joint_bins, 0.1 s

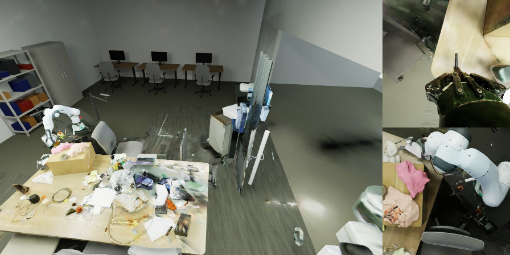R joints -61 50 -8 -124 56 162 4, 431 125 47, -13 10 -99, 59 81 1, 8. Camera 523 3082 1971, -60 -56 -57, -68 73 0

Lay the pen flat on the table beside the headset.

127 130 129 129 128 129 128 0
